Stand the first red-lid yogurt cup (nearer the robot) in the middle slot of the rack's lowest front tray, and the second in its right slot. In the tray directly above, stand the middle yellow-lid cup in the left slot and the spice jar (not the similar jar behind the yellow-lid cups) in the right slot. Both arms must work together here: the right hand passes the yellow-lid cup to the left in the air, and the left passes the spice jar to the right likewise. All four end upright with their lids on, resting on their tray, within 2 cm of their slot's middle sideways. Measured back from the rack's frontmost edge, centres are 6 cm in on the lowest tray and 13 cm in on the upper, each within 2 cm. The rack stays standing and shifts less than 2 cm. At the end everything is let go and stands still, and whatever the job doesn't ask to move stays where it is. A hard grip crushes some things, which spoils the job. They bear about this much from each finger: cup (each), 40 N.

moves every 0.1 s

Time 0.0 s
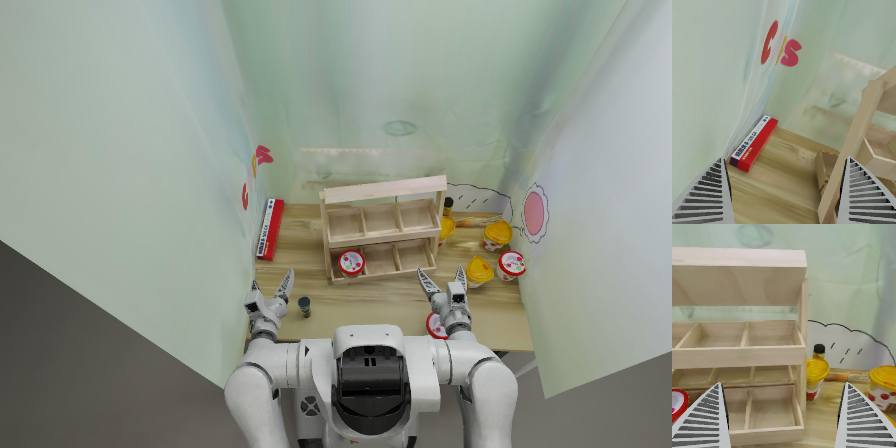C558 R570787388497537593600498504119e553743225 L438788382498540592594470515119e458741221

R501508492501500500500 L503510496501502502466
R501515485502501500500 L506521491502504503466
R502532468503502500500 L512542482503508506483e467486491
R505543457504502500500 L516557476504512508500e458493495
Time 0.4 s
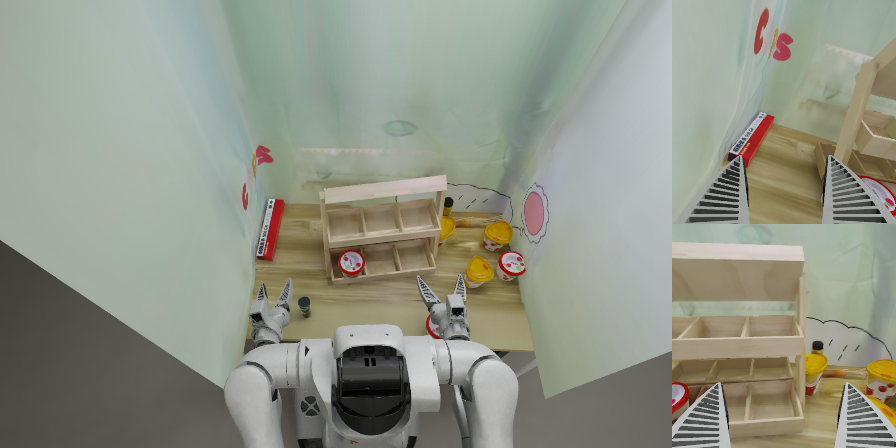C558 R571794380498532595600498502119e551737222 L441799378502536593597475507083e453739219

R505552448505502500500 L520566471505514509500
R504552447505502501500 L520567471505514510500
R503552447505503501500e504508502 L519565473506513510500e478526516
R504550448506503501500e506520507 L519563475506513510500e479533522
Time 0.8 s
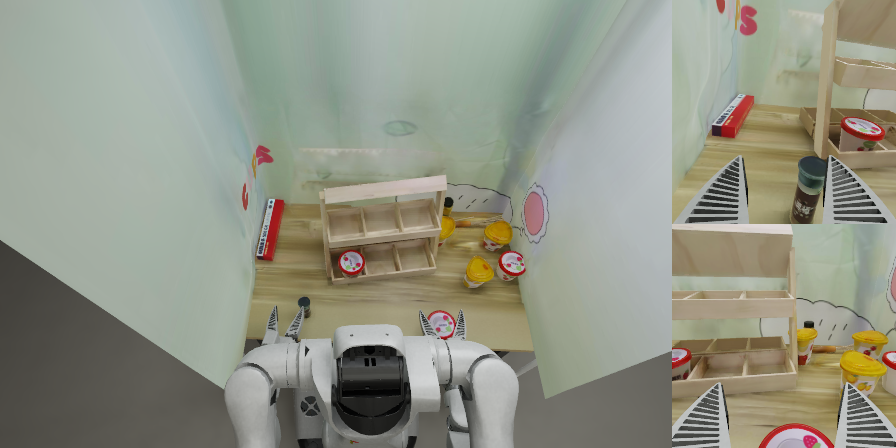C558 R573815359502526597600499499119e550735222 L449826366515531594599489488084e443745222

R504548451507502500500 L518554479505512509500
R504546454507502500500 L514545483505510507500
R504539462506502500500 L510531489504507505500
R504533469505502500500 L507521493503505503500
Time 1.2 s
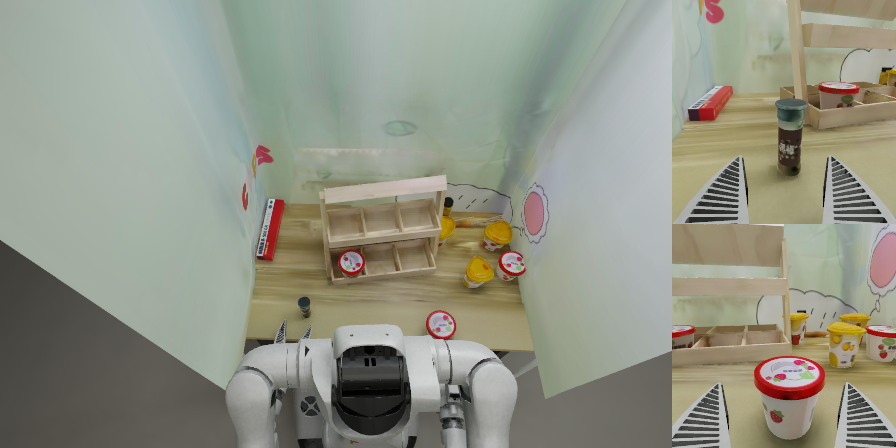C558 R574831342504519598600500496119e551747227 L454842359523528593597498476084e438755230

R503522480504501500500 L504509498502503502500
R502515488503500500500 L502503500
R500506495
hold
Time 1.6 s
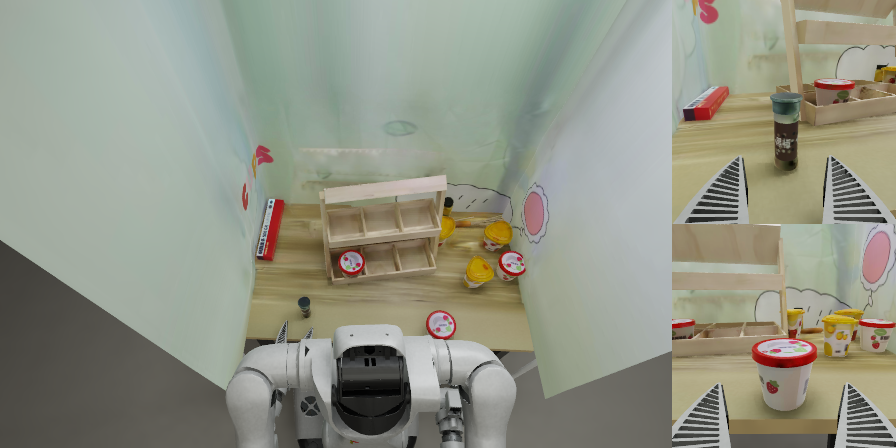C558 R576838335505515599600500495119e552756234 L455845359525527593597500474084e438757232

hold
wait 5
R501502509500500500495 L503503511500500500495
R502503518500500500495 L506506522500500500495
R503505531500500500494 L510510535499500499494
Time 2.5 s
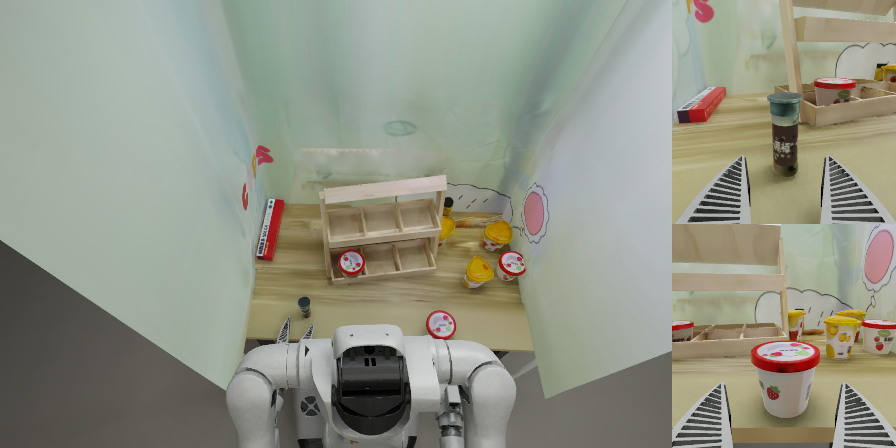C558 R575839338505515599600500495114e552756234 L456846363525527593596501473079e438759234

R504507540500501500494 L512512542499500499494
R504507541500501500494 L510508536500499500494
R504506539 L506506526501499500494
R503505529 L503504513500499499494
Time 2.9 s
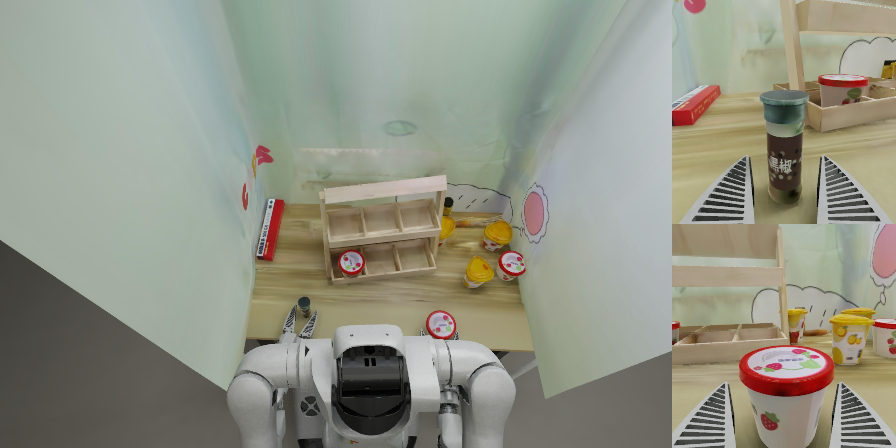C558 R576841354505515599600501495107e552761238 L460849376526527593596501473069e439766241

R503503520 L501502505500500499494
R503502511500500499495 L501501502500500500494
R502502506500500499495 L501501502500500500494
R501502502500500500494 L501500502500499500494
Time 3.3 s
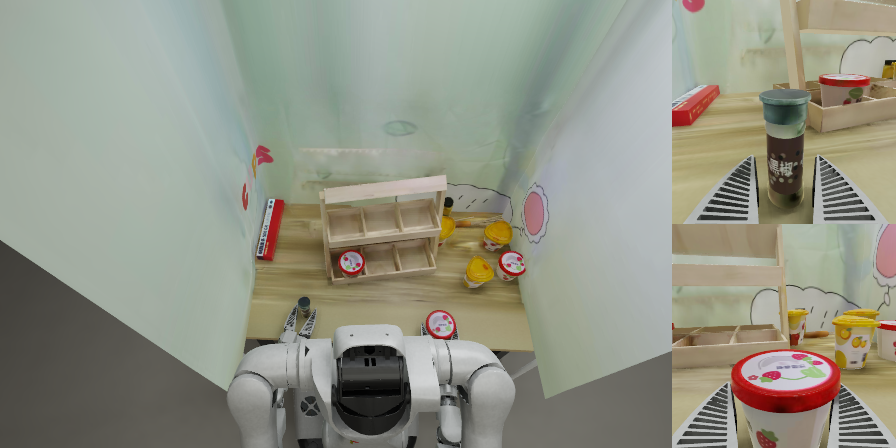C558 R576841359505514599600501495102e552763240 L460850377526527593596501473060e439767242

R501502500499500500494 L500500501500499500494
R501501500499500500494 L501500500500500499494
R500501499499500500494 L500500500500500499494
R500502498500500500495 L500500501500500499494
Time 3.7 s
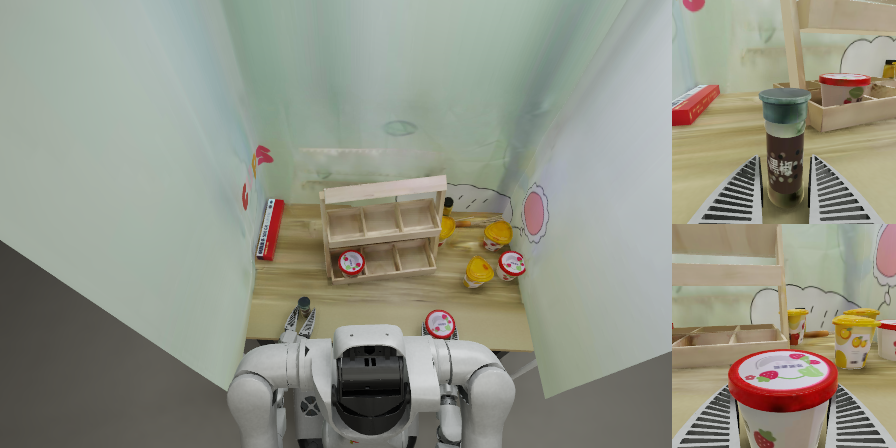C558 R577842359505514599600501495097e552762240 L460850377526527593596501473050e439767242

R500502499500500500495 L500499501500500500494
R500501500500500500507 L500500500500500500494
L500500499499500500494
L500501499499500500494
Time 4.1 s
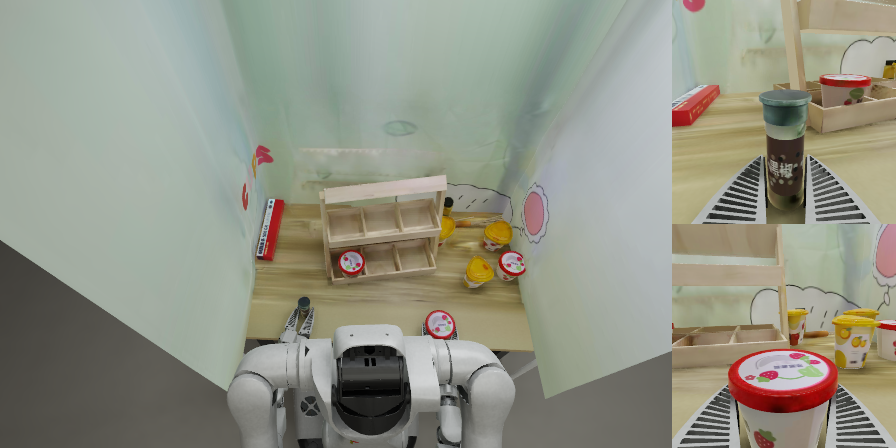C558 R577842359505514599600501495096e552763240 L460850377526527593596501473040e439767242

L500501500500500500494
L500501500500500500494
L500501500500500500495
L500501500500500500507
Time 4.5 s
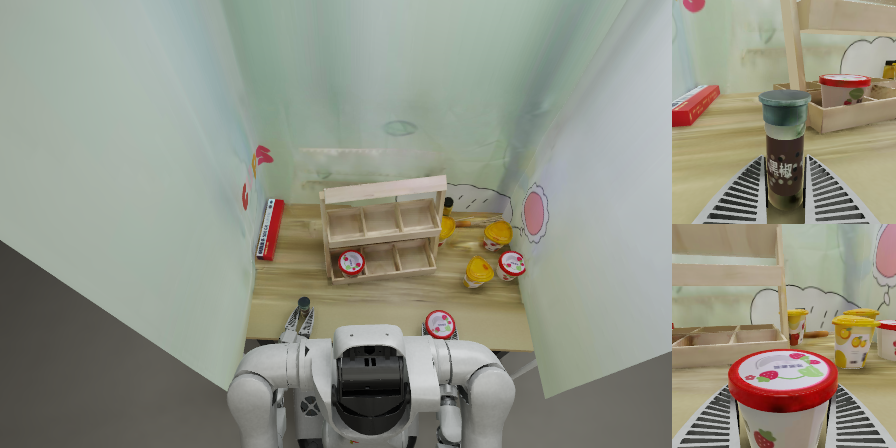C558 R577842359505514599600501495096e552762240 L460850377526527593596501473039e439767242

hold
R497491504499498500505 L500489500500500500505
R494481509499496500500 L500478500
R484466520501492500500 L500455499
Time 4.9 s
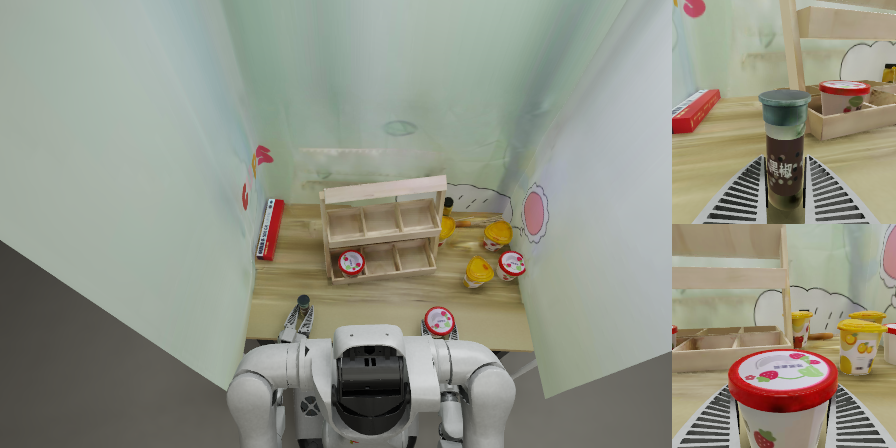C558 R575837362501515599600501499096e553760237 L460843378526527593596501473039e439764238

R476458531501489500500 L500440498
R468467545501487500500 L500441498
R462480553501487500500 L500449497
R459487561501487499500 L499464498
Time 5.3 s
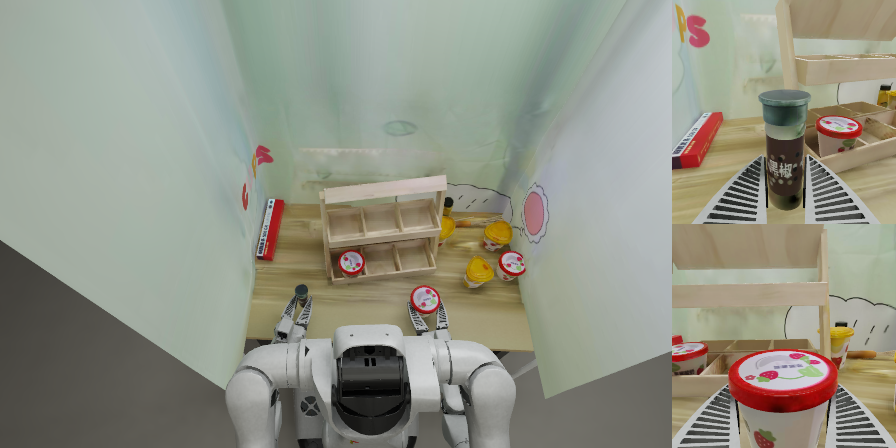C558 R563829377487516598599501513096e558759236 L460824378526527593596501473039e440754229

R459488564502487499500 L499475498
R458489565502487500500 L499487499
R458489566502488500500 L499494500
R460489565502491500500
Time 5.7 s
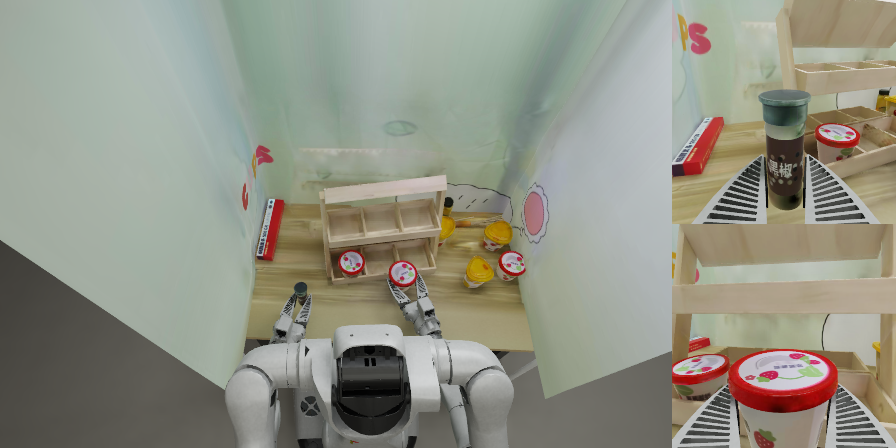C558 R544827403468516594595502532096e562772250 L460818377526527593596501473039e440750226

R462490564503494500500
R469494555502497500500 L499498500
R475494548
R485504531
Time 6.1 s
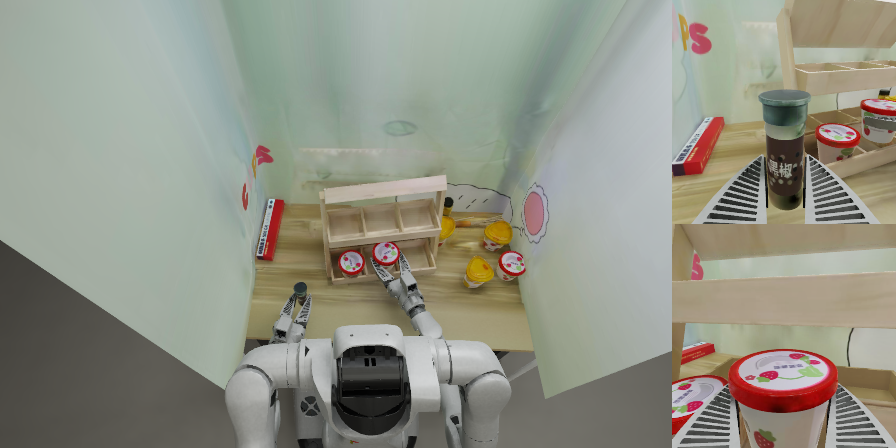C558 R531828422464515592593502536096e559780265 L460818377526527593596500473039e440750226

R491514519
R497522509
R498523505
R499520503
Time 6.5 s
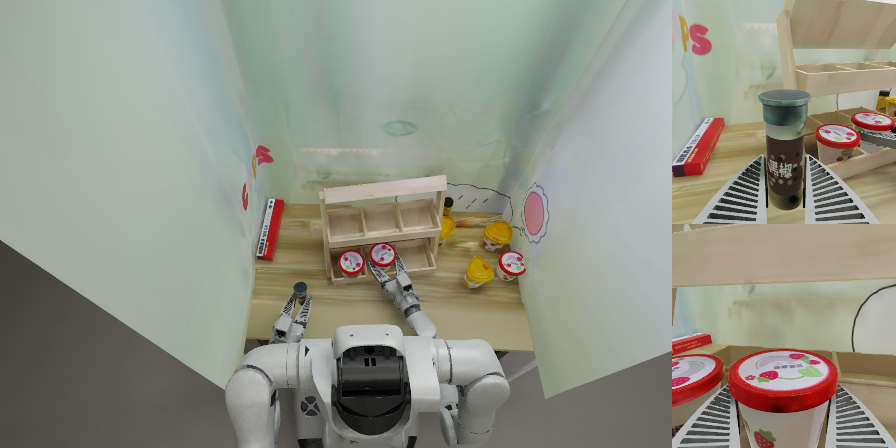C558 R530839425465516592593502536096e557782273 L460818377526527593596501473039e440750226

R499514503
R499504503
R499500502
hold
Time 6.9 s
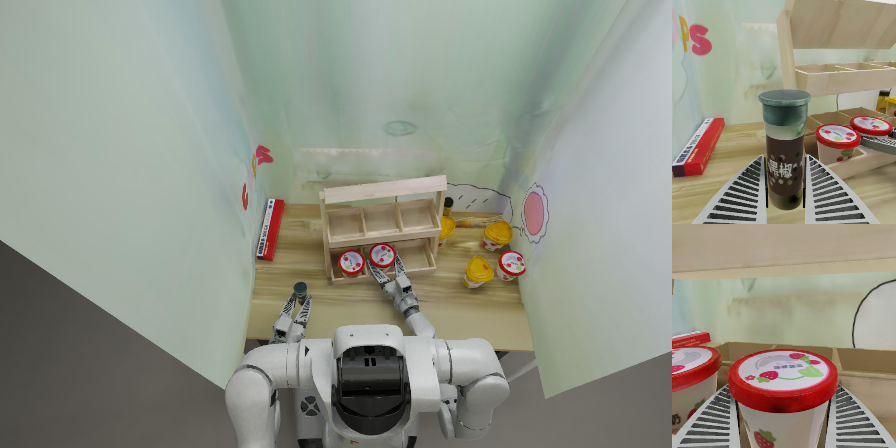C558 R530841426465514592593501536096e557783276 L460818377526527593596501473039e440750226

hold
hold
R499500499500500499514
R499500498500500499511
R502497490501500500507 L511499503500502500500
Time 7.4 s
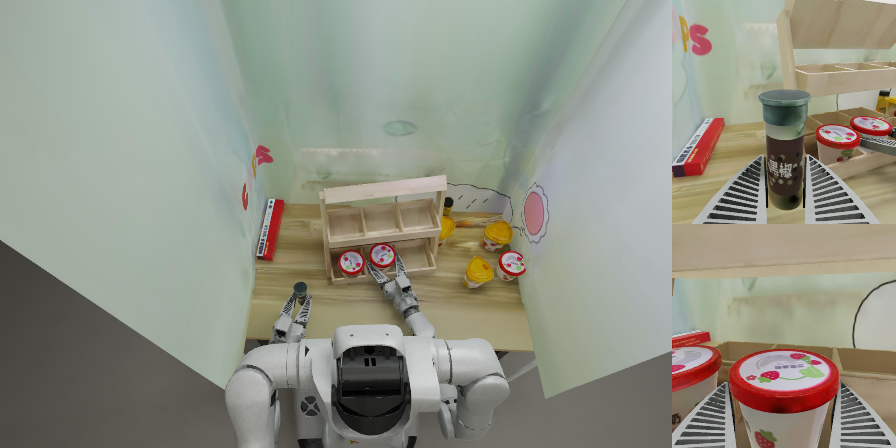C558 R530841425465514592593501536106e557783275 L460817377526527593596500473039e440751226

R506496481 L522497505500504500500
R512491468 L544495510500509500500
R516487458500499500500 L559493513500512501500
R517479451499494499500 L566491516500514501500
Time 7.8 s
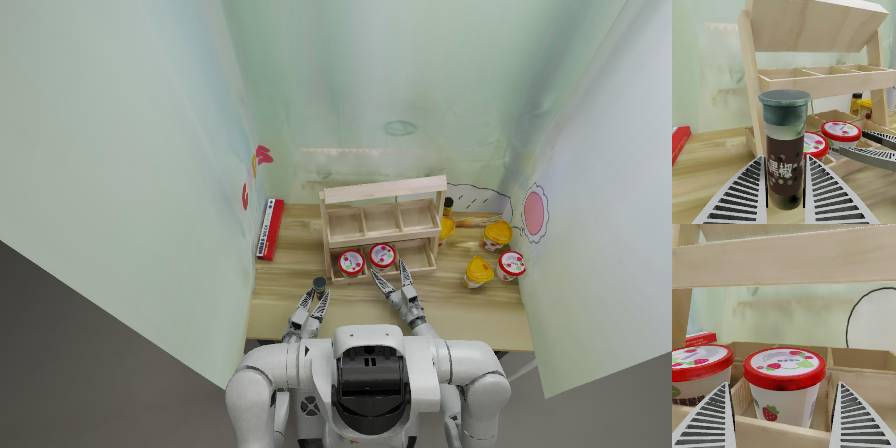C558 R535837413463514592593501537106e561779265 L479815381538527589592500461039e440755230

R517471449498489498500 L568491517500515501500
R519462454497486498495 L568491518500515501500
R520455461496485498495 L568490518501514501500
R520449468496485497490 L568490518501514501500
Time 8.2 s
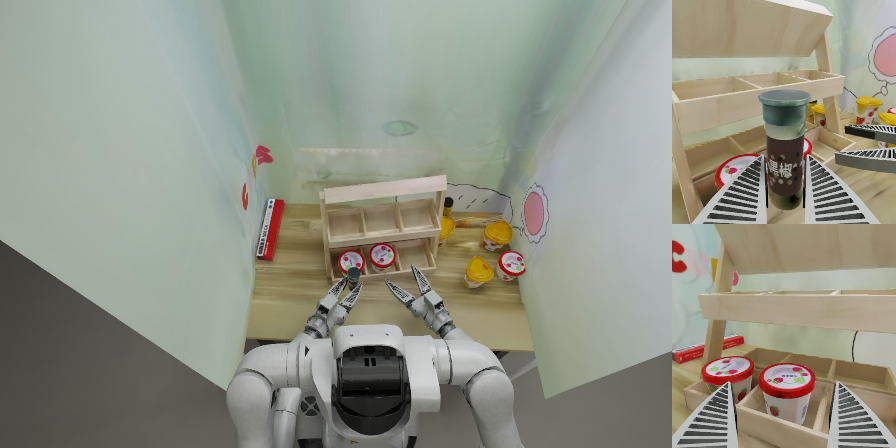C558 R545820399448518583585500553100e578770251 L508812388555527579582499443039e440766240

R519447472497484497490 L567490519501514501500
R517449474497485497490 L565491519501514501500
R516452475497485498490 L565491519501514501500
R512460478497487498490 L555493517500512501500
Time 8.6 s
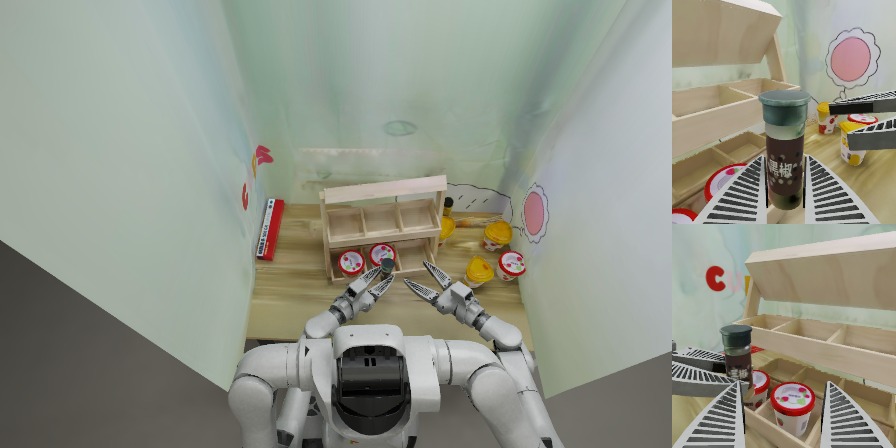C558 R554799390433522571573499569082e596759247 L535808394570527566569499428039e442777257

R510468482497490498490 L546493516500509501500
R506478486498493499494 L532495512501506501500
R504485490498495500500 L521497509501505501500
R501492495499497500500 L510501505
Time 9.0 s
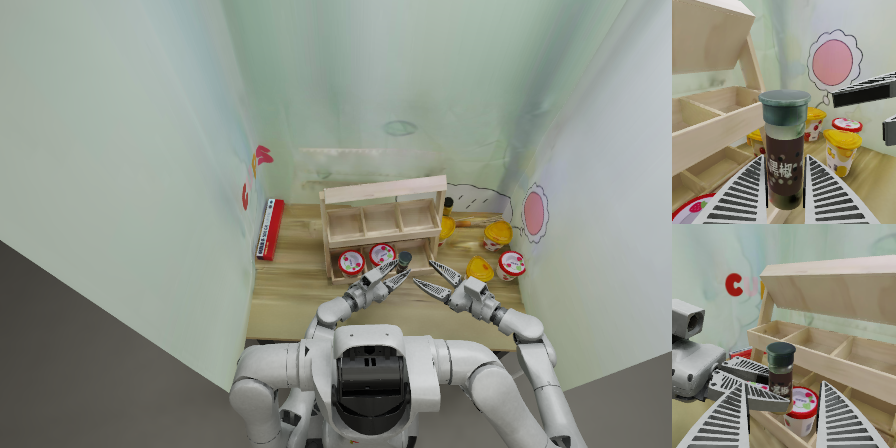C558 R557790386428525565567500575074e603754247 L547806398575526560562500422039e445782268

R498498497 L503501503
R498499498 L500502501
R499499499 L500503500
L500502501
L500502501
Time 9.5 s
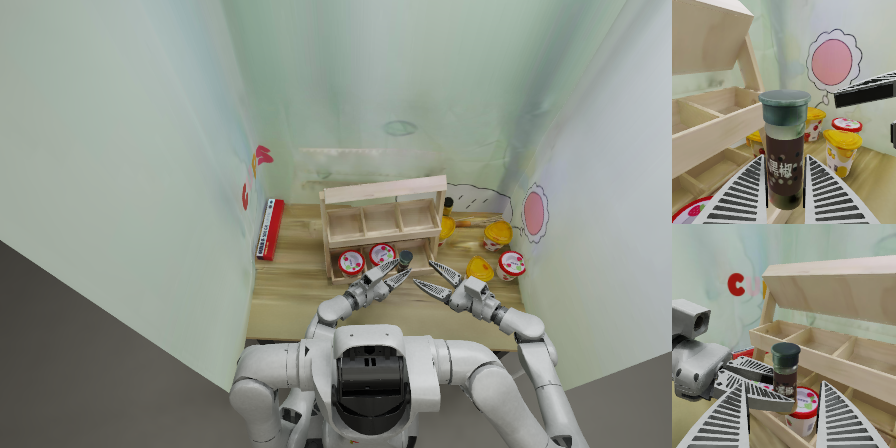C558 R557790386427525564566500575074e603754248 L547806398576527560562500422039e445782270

hold
hold
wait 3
R491503508500500500495
R483506516500500500495
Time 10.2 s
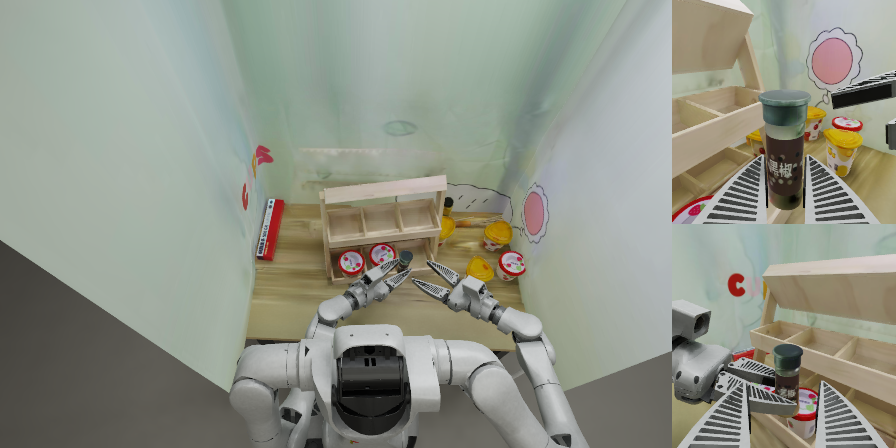C558 R555791387427525564566501575071e603755249 L547806398575527560562500422039e445782270

R476510526500500499492
R471511531501500499492
R477507527501500499492
R486504521501500499492
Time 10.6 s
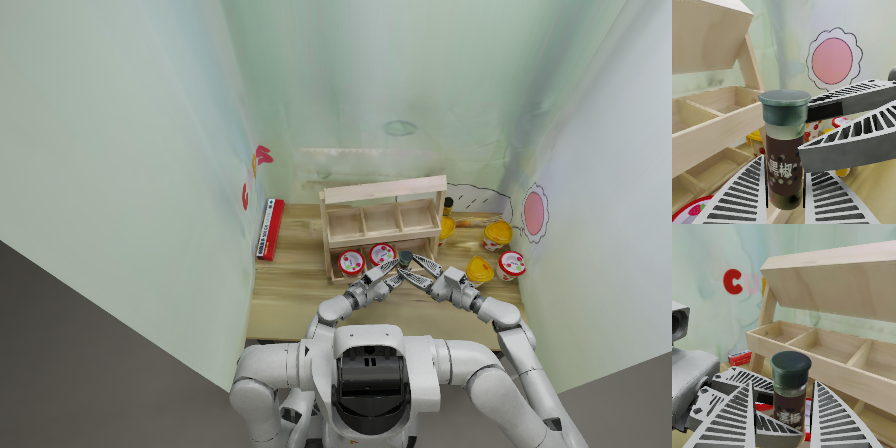C558 R544794396427525564566501575058e604760256 L547806398575527560562500422039e445782270

R493504512500500499492
R498503507500500499492
R500503503500501499492
R501503502500501499492
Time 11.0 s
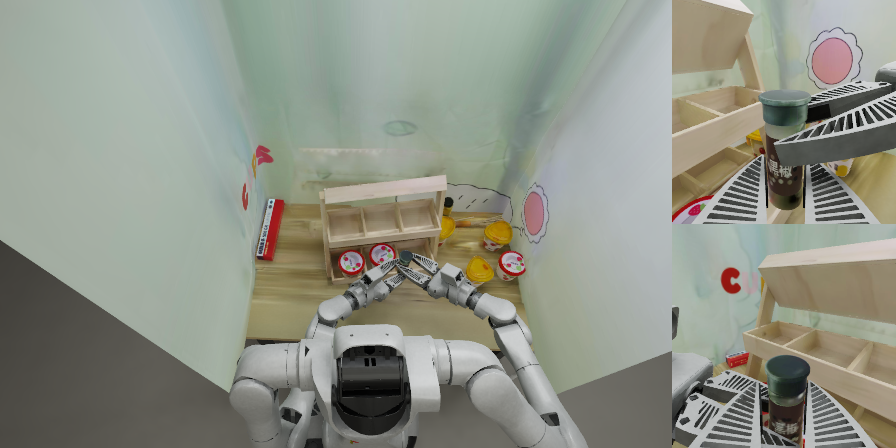C558 R543794399427525564566500575045e605761258 L547806398575527560562500422039e445782270

R500502501500500500492
R500503500499500500492
R498502499499500500492
R498502499499500500492
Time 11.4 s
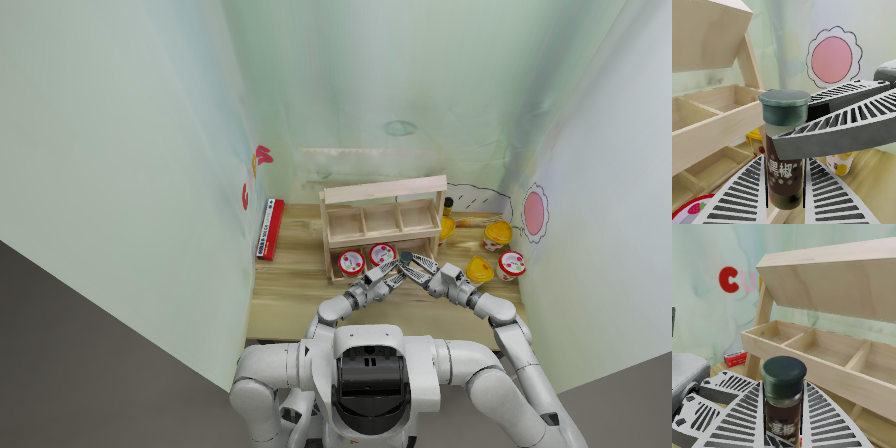C558 R543795399428525564566500575038e604762259 L547807398575528560562500421039e445782270

R498501499500499500495
R498501499500499500495
R498501499500499500506
R498501499
R498501499
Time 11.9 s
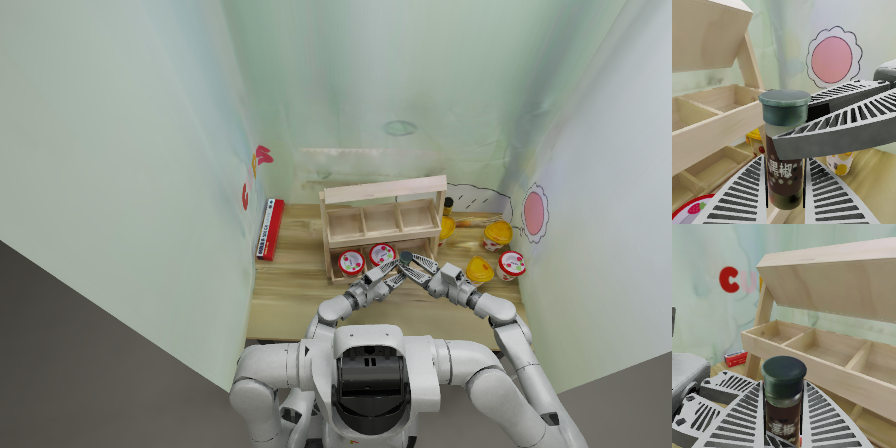C558 R543795399427525564566500575038e605762259 L547807398576528560562500421039e445782270

R498501499 L499498500500499500540
R498501499 L499498499500499500540
L491498495500500500526
L485498490500500500505
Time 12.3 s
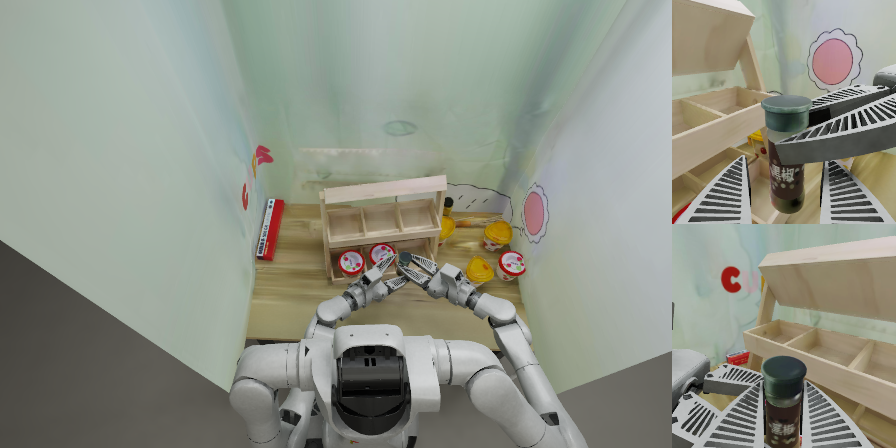C558 R543795399427525563566500575038e604762259 L546806398575527560562501422077e445782269

R504493505501504500500 L475492478500500500540
R508487510501508500500 L467486469500500500540
R516474518501516501500 L465480465499500500524
R522464524502521502500 L467475464499500499506
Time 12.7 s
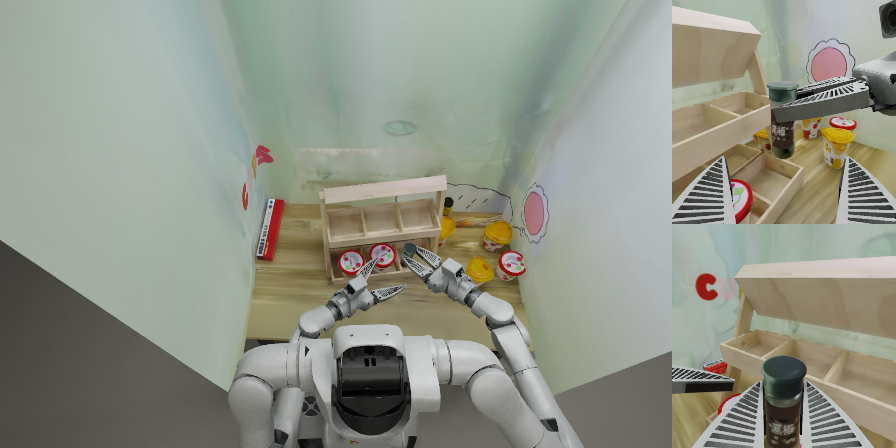C558 R548787405438523575577498564038e602762256 L532798387575527561563501422117e438776255

R523460530503524502500 L472477469
R525461535502525501500 L478481474499500500500
R521472545502523502500 L486486481
R518483554502520502500 L491492486
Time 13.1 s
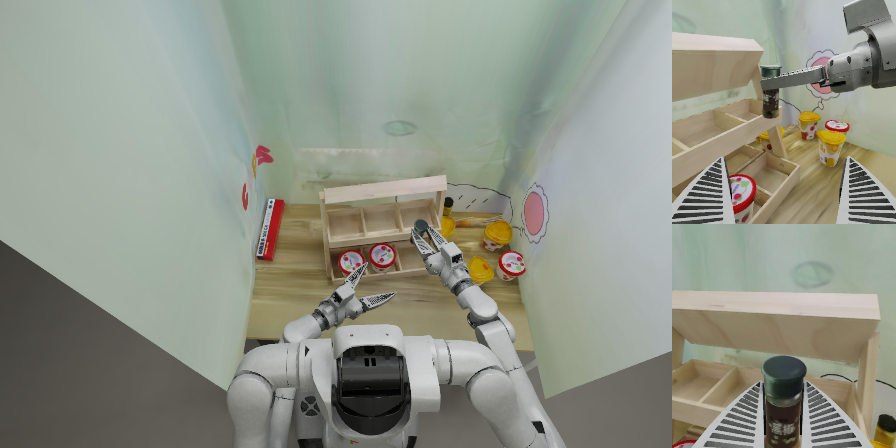C558 R556776421466521592594499535038e595768259 L524791379574527561563501423118e435768245

R516493558502516501500 L496497492
R515498558502513500500 L499499496
R511509547501509500500 L500500498
R507515536501505500500e485515531 L500501498
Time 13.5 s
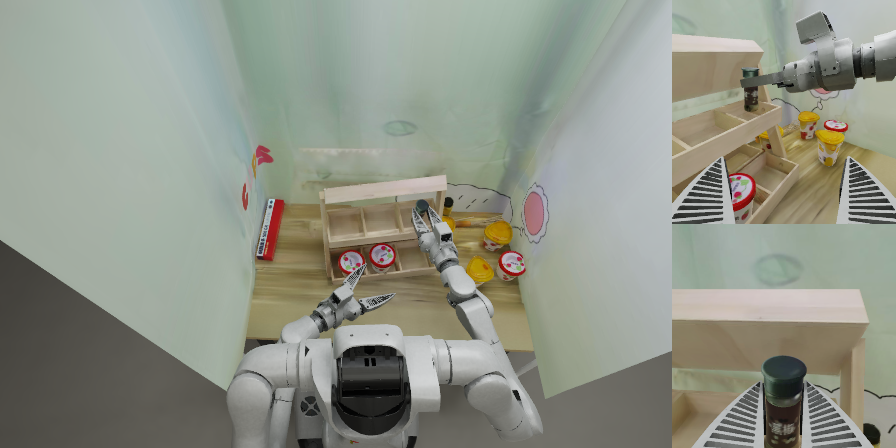C558 R559778439480520596598500521038e590778275 L523790378574527561563501423118e434767243

R504522524 L500501498
R501524517 L500501498
R501521509
R501517504
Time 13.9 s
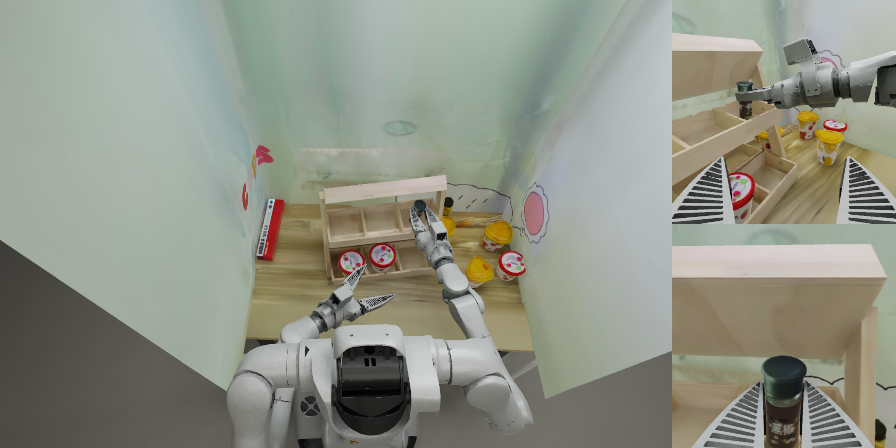C558 R560789446481519596598499519038e586780280 L523790377575527561563501423118e434767243

R501508501
R501502500
hold
hold
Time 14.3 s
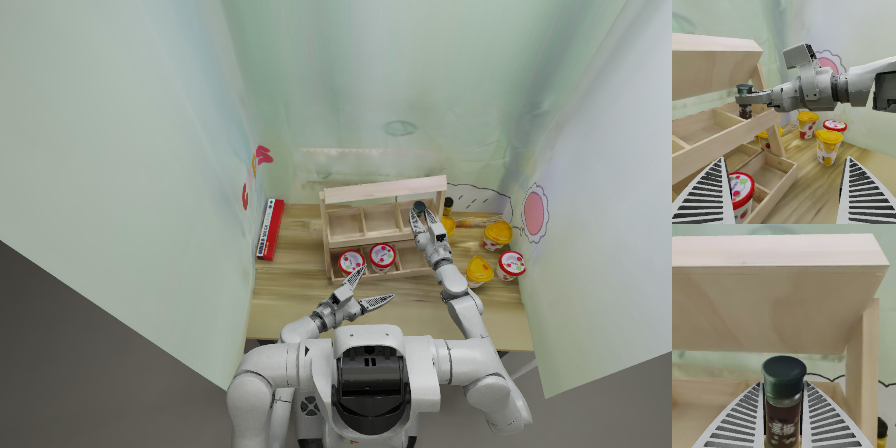C558 R560790446481519596598499519038e586780279 L523790377575527561563500422118e434767243

R501500500500500500530
R501501500500500500530
R503498491500501500518
R504495482
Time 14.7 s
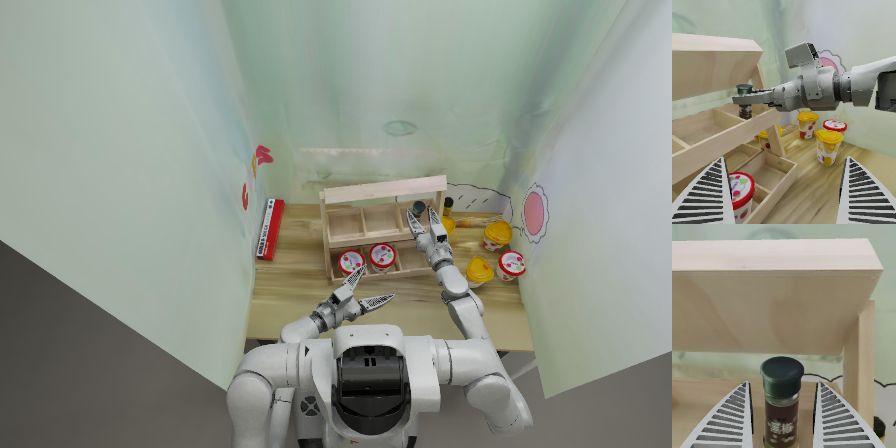C558 R561789444482519597598499519066e586779276 L523790377575527561563500422118e434767243

R505492464
R506491451
R507496442
R509501438
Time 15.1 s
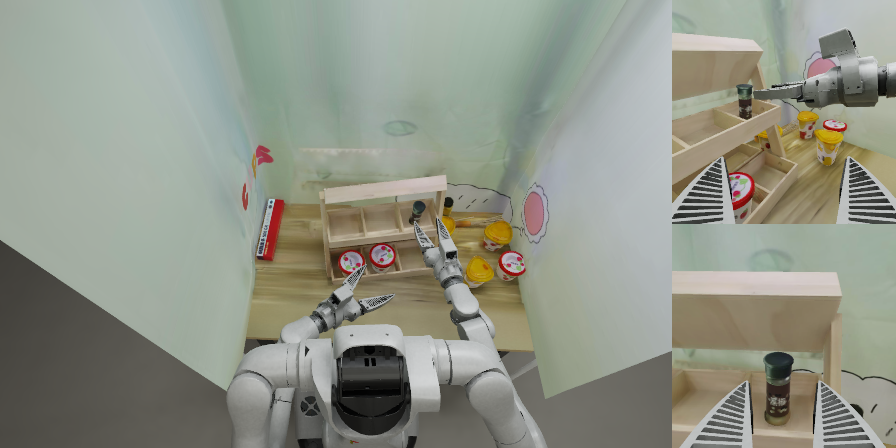C558 R565784426483518597598499518067e587772259 L523790377575527561563500422118e434767243

R518515444498501501540
R527527452497503501540
R538537458497504500527
R543541461497505500508
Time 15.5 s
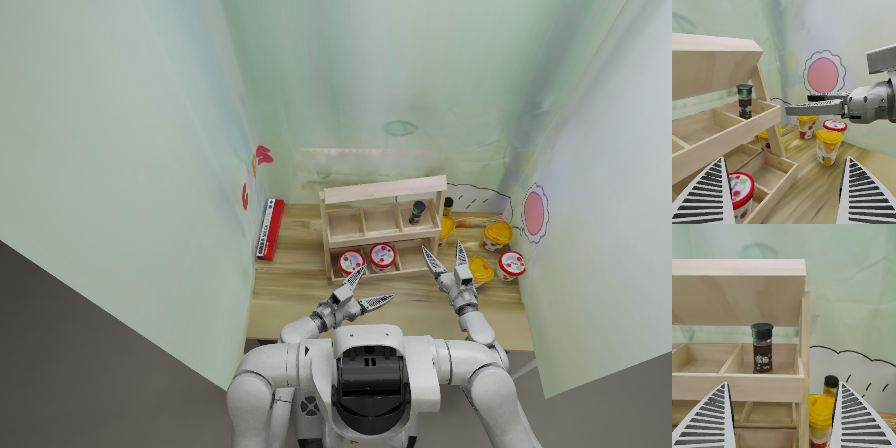C558 R577793409486519597599499514109e585761242 L523790377575527561563500422118e434767243

R545543462498506500500e482486480
R545542463498506500500e483491485
R546542463498506501500
R545541463498505501500
